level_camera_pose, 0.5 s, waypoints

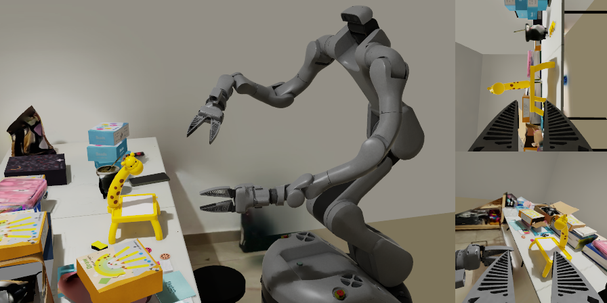R -107 609 1832, -29 41 -87, -95 -23 21, 82. L -87 796 1657, -99 0 -15, 0 100 0, 50. Base. Camera 881, 0 34 94, 100 0 0
R473652708471541413405477521082 L478699664401500485500600500050 B500500500

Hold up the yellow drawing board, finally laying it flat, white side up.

R473652708470541413405476521082 B525499499
